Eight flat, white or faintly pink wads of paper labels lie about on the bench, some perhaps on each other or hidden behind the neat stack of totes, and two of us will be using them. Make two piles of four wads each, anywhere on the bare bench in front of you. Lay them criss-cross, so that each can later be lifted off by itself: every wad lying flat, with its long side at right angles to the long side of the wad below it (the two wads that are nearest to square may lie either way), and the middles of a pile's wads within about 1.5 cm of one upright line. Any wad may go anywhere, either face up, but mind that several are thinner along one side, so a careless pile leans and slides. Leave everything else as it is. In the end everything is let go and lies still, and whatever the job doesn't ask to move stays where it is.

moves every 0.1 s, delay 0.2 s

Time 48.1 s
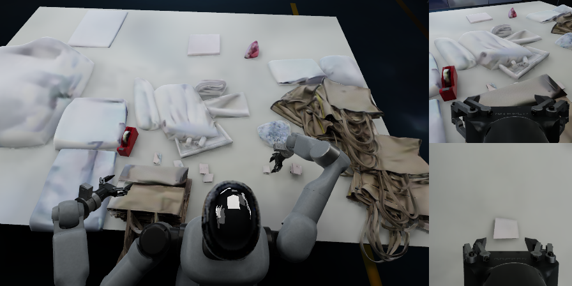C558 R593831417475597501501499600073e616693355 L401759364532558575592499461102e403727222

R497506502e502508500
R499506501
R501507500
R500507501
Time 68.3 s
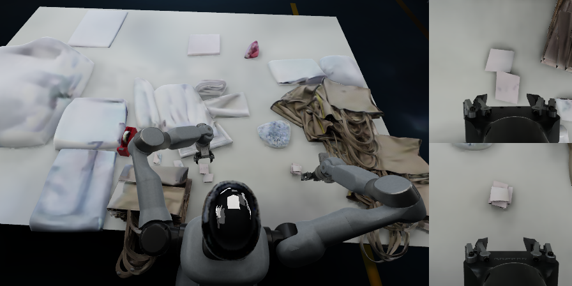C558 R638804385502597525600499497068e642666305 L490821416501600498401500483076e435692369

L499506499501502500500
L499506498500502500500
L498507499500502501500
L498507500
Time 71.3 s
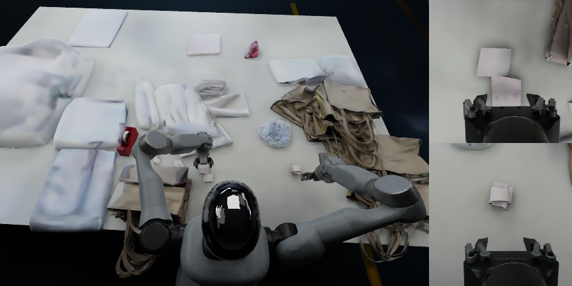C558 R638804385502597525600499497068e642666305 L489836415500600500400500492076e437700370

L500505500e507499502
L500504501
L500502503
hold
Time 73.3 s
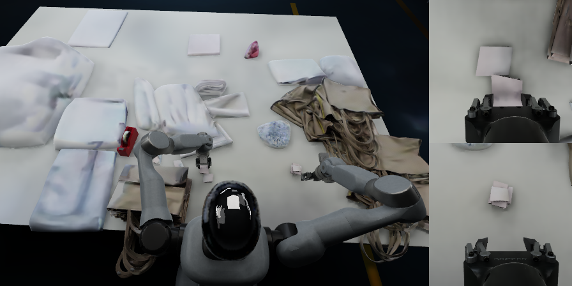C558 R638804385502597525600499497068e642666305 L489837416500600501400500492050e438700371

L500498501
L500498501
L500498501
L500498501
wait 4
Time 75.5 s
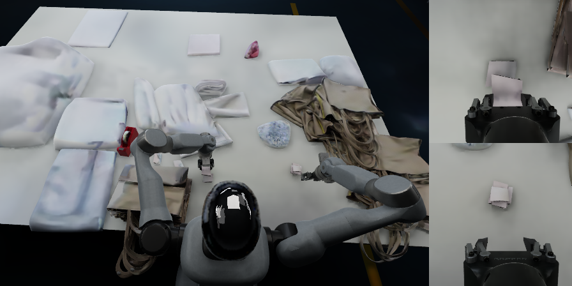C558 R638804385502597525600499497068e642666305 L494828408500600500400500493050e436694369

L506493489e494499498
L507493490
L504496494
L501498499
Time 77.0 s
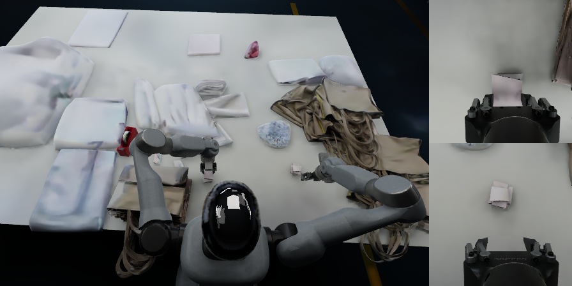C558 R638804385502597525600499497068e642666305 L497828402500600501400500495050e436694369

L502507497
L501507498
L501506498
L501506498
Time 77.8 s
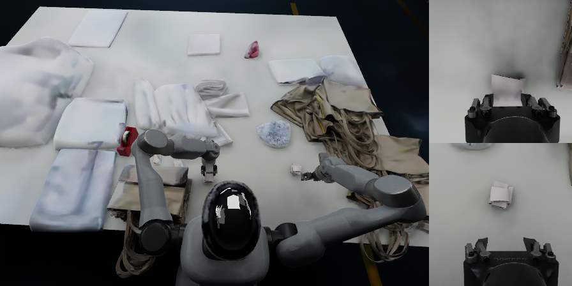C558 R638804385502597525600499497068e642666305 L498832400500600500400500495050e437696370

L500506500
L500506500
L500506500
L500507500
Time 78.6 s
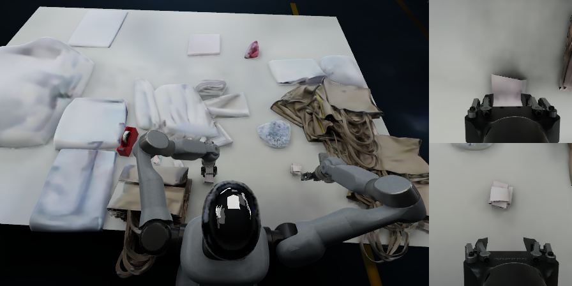C558 R638804385502597525600499497068e642666305 L498835400500600500400500495050e438698370

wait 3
L500500500500501500540
L500500500500501500540
L500494499500500500534
L500488500500500500515
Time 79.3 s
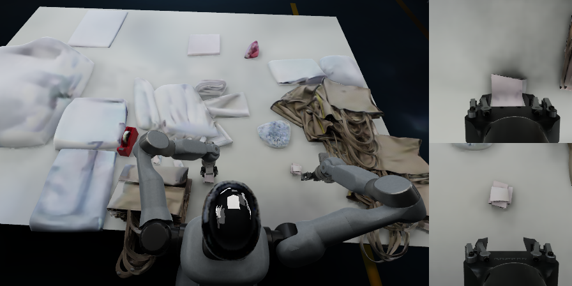C558 R638804385502597525600499497068e642666305 L498835400500600501400500495079e438697370

L500484501500500500505
L501484501
L500490505500498500500
L498494511500496500500
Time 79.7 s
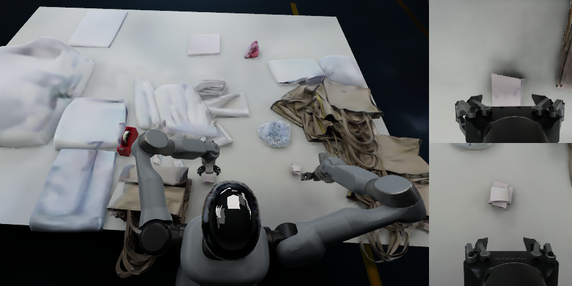C558 R638804385502597525600499497068e642666305 L498830400500600501400500495093e437695370

L496496516500495500500
L497497516500495500500
L498498512500496500500
L496498511500496499500e496505499
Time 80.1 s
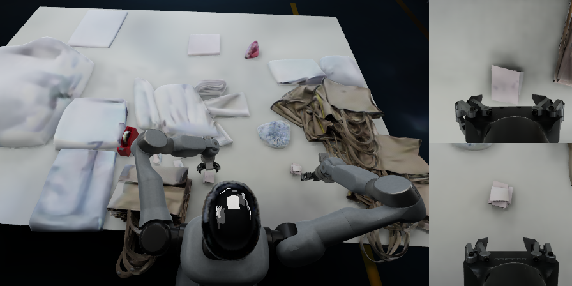C558 R638804385502597525600499497068e642666305 L497829405499600500401500489093e437695370

L494498512500495499500e494505499
L492498513500494500500
L493497513500494500500
L493497514500495500500
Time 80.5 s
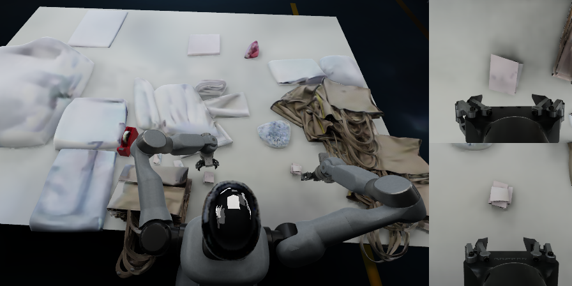C558 R638804385502597525600499497068e642666305 L495828410500600500402500482093e436696370

L492497514500495500500
L492497513500495500500
L491497511500494500500
L489497509500494500500
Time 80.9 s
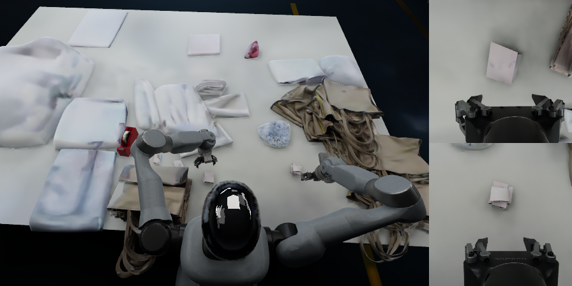C558 R638804385502597525600499497068e642666305 L492828415500600500403500476093e436697370

L488497509500494500500
L488497509500495499500
L488497510500495499500
L488498509500494500500
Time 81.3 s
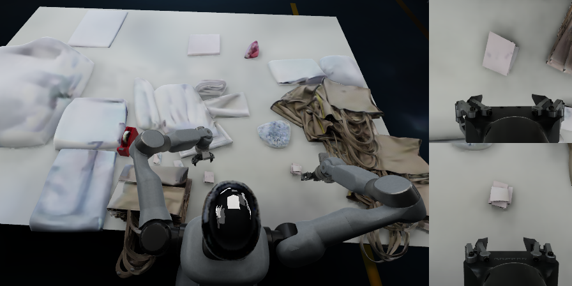C558 R638804385502597525600499497068e642666305 L487827419500600500405500468093e434697369

L489498509500494500500
L487498507500495500500
L486497506500495500500
L486497505500494500500
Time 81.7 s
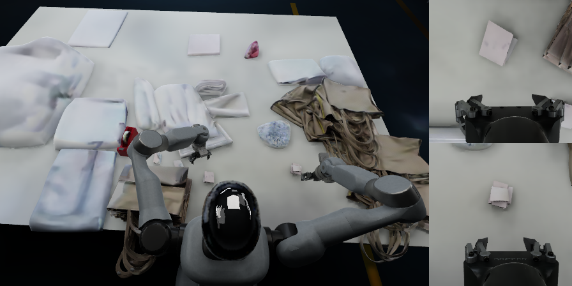C558 R638804385502597525600499497068e642666305 L483826422500600500408500461093e432698369

L485497506500494500500
L485497506500494500500
L484497506500495500500e497495498
L485498506500495500500e497495498
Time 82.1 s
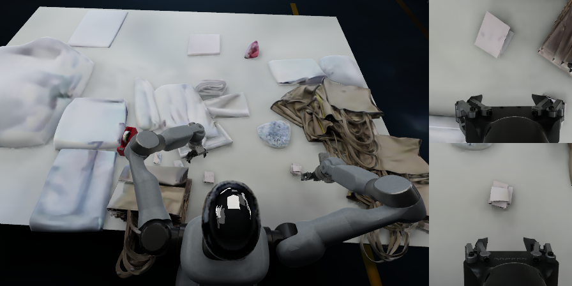C558 R638804385502597525600499497068e642666305 L478826424500600500411500454093e430698368

L485497506500495500500
L485497504500494500500
L483497503500494500500
L484497504500495500500
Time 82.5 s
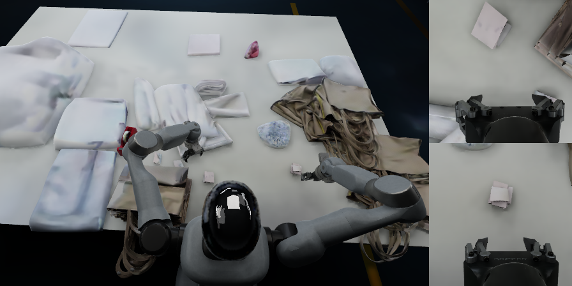C558 R638804385502597525600499497068e642666305 L472825426500600500415500447093e428697367

L484497504500494500500
L484497504500494500500
L484498503500495500500
L484498503501495500500
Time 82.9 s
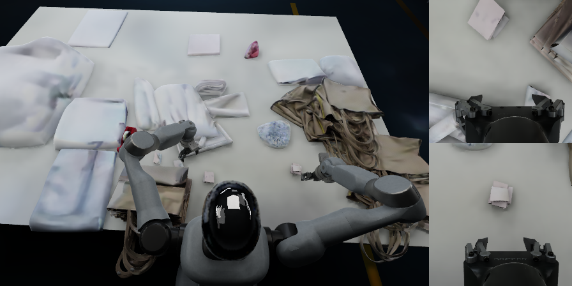C558 R638804385502597525600499497068e642666305 L466825427500600500419500441093e425697366

L484498502500494500500
L485498502500494500500
L485498502500495500500
L484498501500495500500
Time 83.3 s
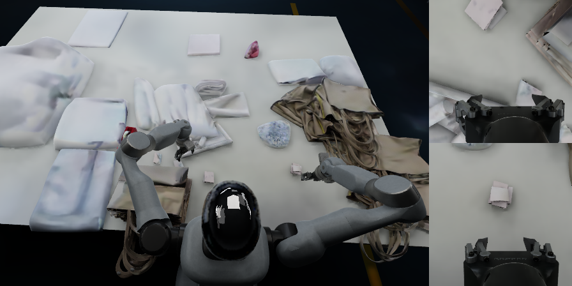C558 R638804385502597525600499497068e642666305 L460825428500600500424500435093e422697364

L484498502500494500500
L484498502500494500500
L484498502500495500500
L484498501500495500500
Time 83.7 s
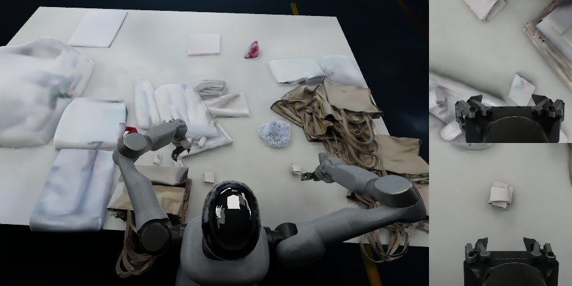C558 R638804385502597525600499497068e642666305 L455825428501600500429500430093e419697363

L484499501500494500500
L483499501500494500500
L483499501500494500500
L484499501500494500500
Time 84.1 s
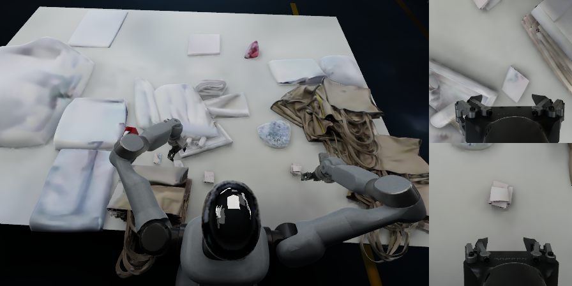C558 R638804385502597525600499497068e642666305 L449824429501600500434501425093e416698362

L485499500500495500500
L484500500500495500500
L484500500500494500500
L484501500500494500500
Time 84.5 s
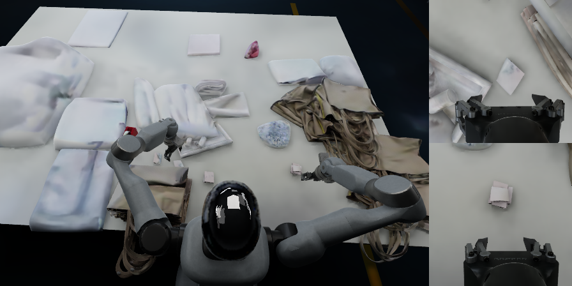C558 R638804385502597525600499497068e642666305 L443824429501600500440501420093e414698360

L484501500499495500500
L483501500499495500500
L484501501500494500500
L484501499500494500500
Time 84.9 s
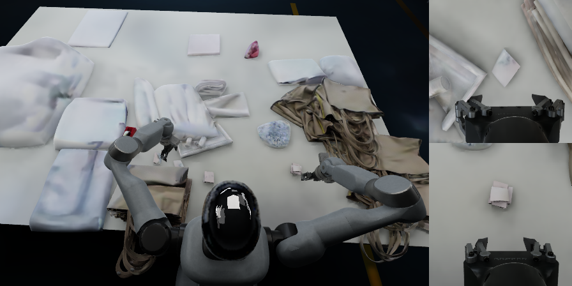C558 R638804385502597525600499497068e642666305 L437825430501600500446501416093e412699359

L484502499500495500500
L484502500500495500500
L484502501499494500500e500500500
L484502501499494500500e501500500
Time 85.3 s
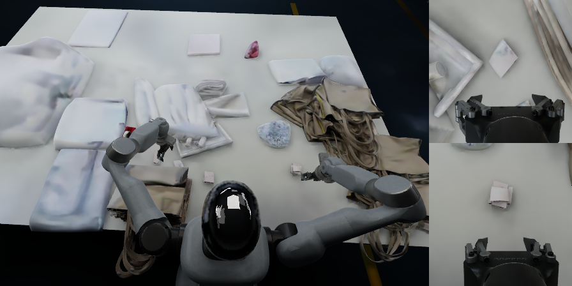C558 R638804385502597525600499497068e642666305 L431825430501600501453501412093e410699358

L483501502500495501500
L486501501500495500500
L486502500500495500500
L489501500500496500500
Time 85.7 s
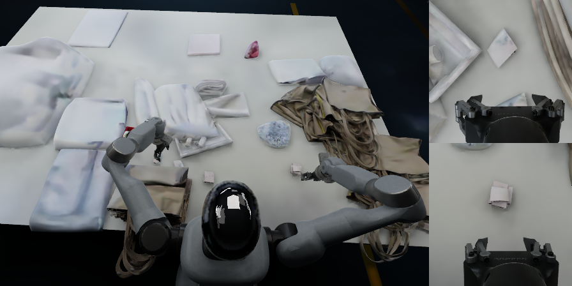C558 R638804385502597525600499497068e642666305 L425826431501600500460500409093e410700358

L491501501500497500500
L491502501500497500500
L491502501500496500500
L492502502500496500500
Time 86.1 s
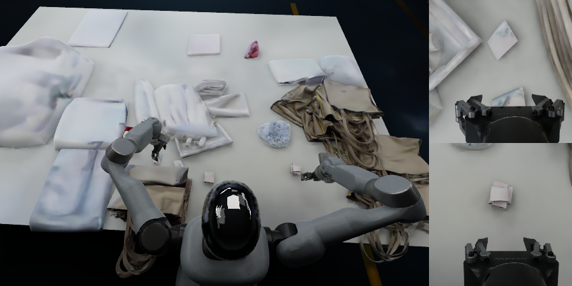C558 R638804385502597525600499497068e642666305 L421827432500600501464501407093e409701357

L493501502
L494501502500498499500
L495500501500498499500
L495501501499498500500e504498503
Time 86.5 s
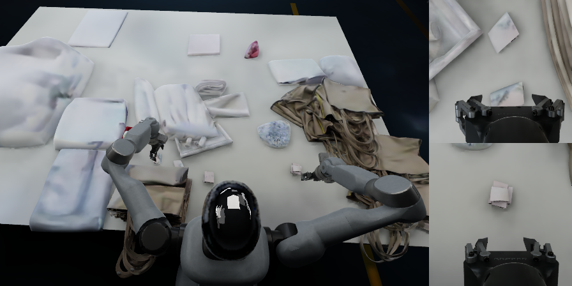C558 R638804385502597525600499497068e642666305 L418827433500600501468501405093e409702358

L495500501499498500500e505497503
L494500502500498500500
L494499503
L495500502501498500500
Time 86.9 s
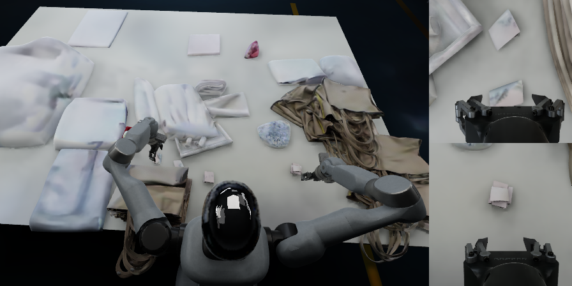C558 R638804385502597525600499497068e642666305 L417828433500600500470500404093e410702358

L495501501
L496501500500498500500
L496501500
L495501501500498500500
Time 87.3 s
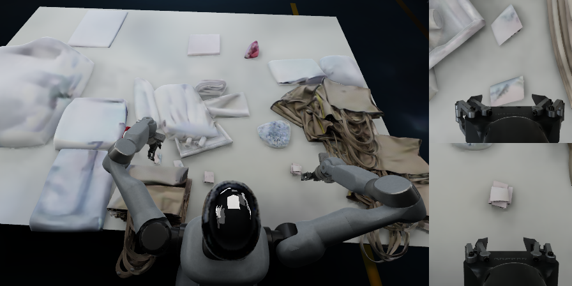C558 R638804385502597525600499497068e642666305 L415828434500600501473501404093e410703358

L495501501500498499500
L497500500e504498503
Le504496503
L499498501
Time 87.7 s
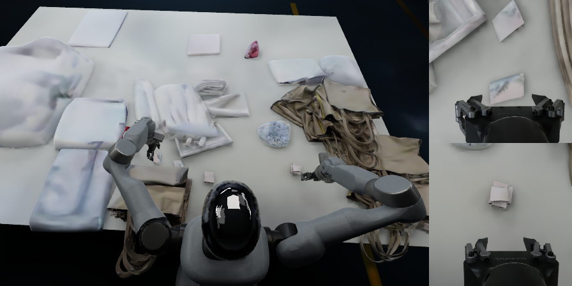C558 R638804385502597525600499497068e642666305 L413829434501600500475501403093e410703358

L501499502
L501499501
hold
hold
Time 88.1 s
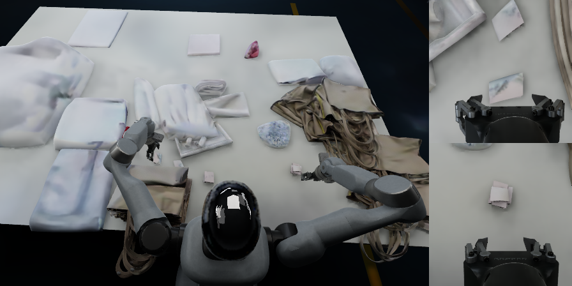C558 R638804385502597525600499497068e642666305 L413829434501600500475501403093e411702359

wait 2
L500504500
L501507500
L501510499
L501509500499499500500
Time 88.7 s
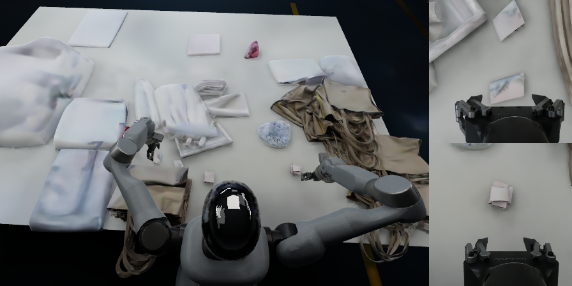C558 R638804385502597525600499497068e642666305 L413830434501600501475501403093e411703359

L501508500
L501506500
L501506500
L502506501
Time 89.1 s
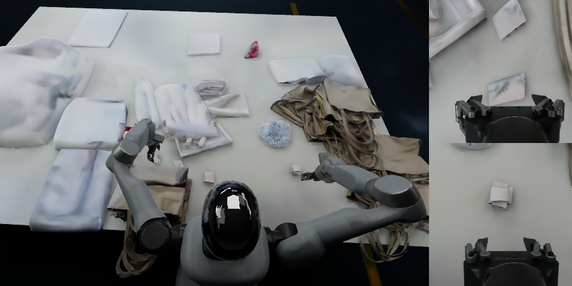C558 R638804385502597525600499497068e642666305 L413833434501600500476500403093e413705360

L502505501e506498504
L502504500e506497504
L498504500
L499504501
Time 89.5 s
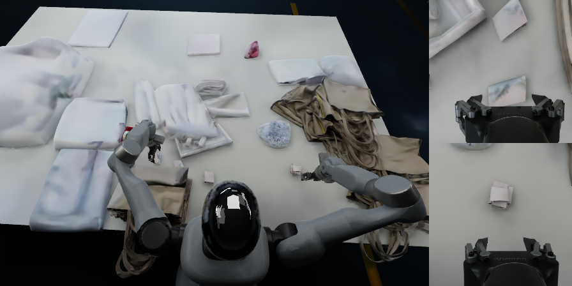C558 R638804385502597525600499497068e642666305 L414835434501600500476500403093e414706361

L501506500
L501506499
L501506500
L501506500
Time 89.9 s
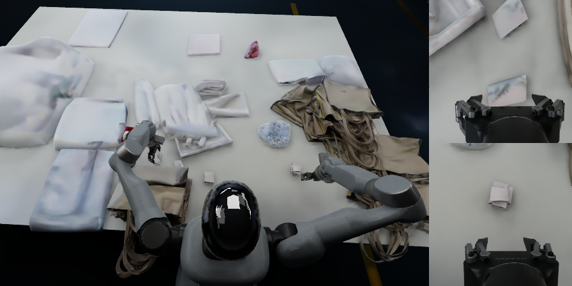C558 R638804385502597525600499497068e642666305 L413836434501600500476500403093e415707361

L501506500
L501504500e506499503
L501502501e505497503
hold
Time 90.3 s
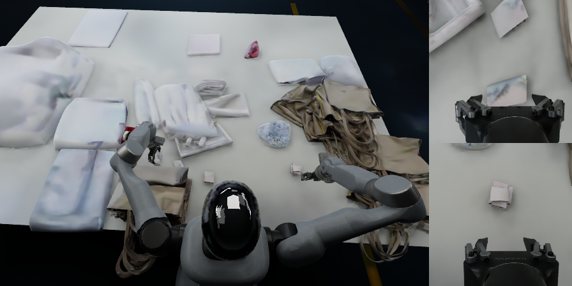C558 R638804385502597525600499497068e642666305 L414839434502600500476500403093e415708362

hold
hold
hold
L501500500500500500471
